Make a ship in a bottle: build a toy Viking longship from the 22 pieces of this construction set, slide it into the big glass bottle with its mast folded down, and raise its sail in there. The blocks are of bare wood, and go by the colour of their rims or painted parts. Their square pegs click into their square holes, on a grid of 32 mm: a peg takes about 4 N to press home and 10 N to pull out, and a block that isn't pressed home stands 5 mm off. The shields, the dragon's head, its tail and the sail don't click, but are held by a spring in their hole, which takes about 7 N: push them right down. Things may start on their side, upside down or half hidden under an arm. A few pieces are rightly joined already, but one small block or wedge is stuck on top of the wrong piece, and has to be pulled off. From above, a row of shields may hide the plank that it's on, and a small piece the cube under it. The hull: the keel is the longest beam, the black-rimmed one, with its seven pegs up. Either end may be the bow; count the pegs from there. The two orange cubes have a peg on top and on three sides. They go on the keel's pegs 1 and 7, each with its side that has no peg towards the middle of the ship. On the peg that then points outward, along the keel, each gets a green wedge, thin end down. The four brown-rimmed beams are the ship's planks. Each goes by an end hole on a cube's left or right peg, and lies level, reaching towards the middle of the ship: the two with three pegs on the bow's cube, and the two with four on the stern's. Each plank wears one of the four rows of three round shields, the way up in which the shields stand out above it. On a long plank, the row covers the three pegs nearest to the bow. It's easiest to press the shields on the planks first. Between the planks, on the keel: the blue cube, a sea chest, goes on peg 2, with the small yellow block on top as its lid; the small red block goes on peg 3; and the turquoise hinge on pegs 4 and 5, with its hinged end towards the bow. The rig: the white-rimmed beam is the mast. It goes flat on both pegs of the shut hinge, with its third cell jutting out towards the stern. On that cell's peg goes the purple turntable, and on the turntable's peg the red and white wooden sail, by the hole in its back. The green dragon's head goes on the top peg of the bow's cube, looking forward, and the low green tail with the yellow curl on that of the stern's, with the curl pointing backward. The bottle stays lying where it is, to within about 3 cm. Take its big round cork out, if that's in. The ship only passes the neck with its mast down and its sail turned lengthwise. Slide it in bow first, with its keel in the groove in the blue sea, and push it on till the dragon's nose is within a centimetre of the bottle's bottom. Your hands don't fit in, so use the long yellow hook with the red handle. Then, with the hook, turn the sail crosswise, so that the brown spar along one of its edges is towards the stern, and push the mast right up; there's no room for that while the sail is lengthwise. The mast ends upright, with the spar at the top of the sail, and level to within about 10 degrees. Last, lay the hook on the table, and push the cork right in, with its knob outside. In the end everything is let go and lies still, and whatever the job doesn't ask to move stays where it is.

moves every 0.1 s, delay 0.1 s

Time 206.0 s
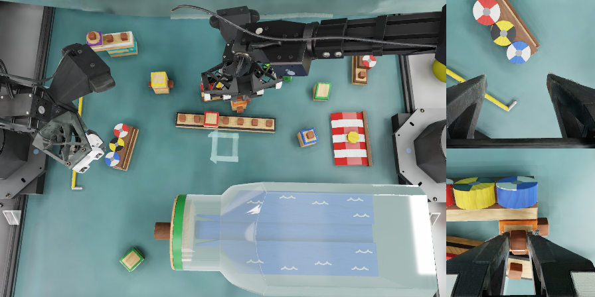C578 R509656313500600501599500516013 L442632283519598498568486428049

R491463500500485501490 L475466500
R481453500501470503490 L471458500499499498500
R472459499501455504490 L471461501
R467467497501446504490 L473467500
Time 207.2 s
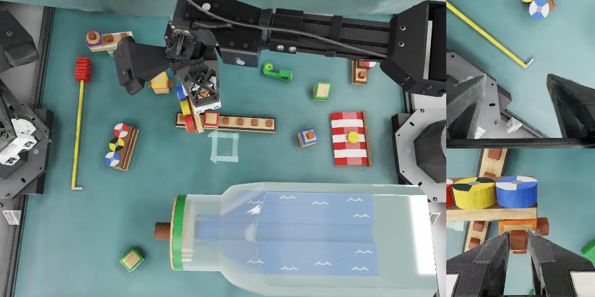C578 R487638309500600500458500591013 L428615283520598498568484428049

R478484487501441502490
R479485486501441502490
R481488486501447502490
R485491486501453502490
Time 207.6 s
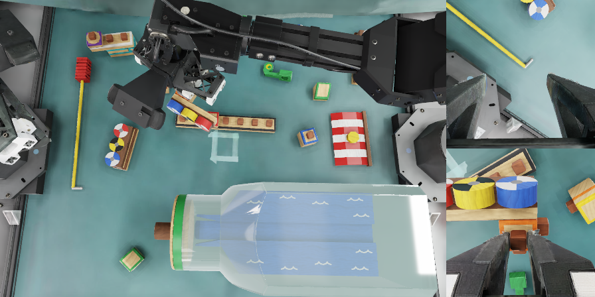C578 R483635307500600500411500546013 L428615283520598498568484429049

R490502489500469502490
R493511491500482502490
R495517490499491501490
R497521487498495499490
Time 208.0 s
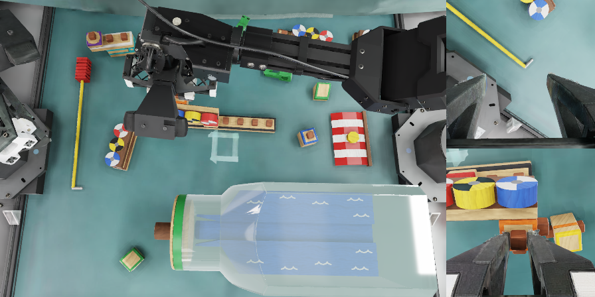C578 R480639305499600501401499511013 L428615283520598498568484429049

R498519485497496499490
R498517483497496499490
R498509487498497500490
R498502490
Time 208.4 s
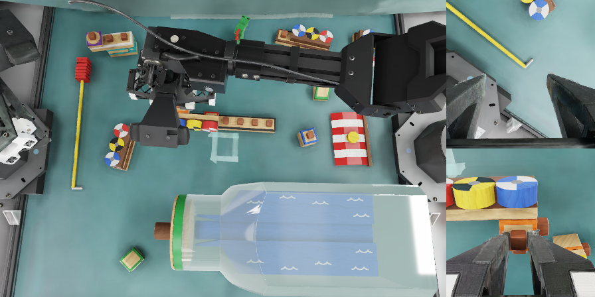C578 R480646303502600499400502509013 L428615283520598498568484429049

R498497492
R499497493
R499497493
R499496494
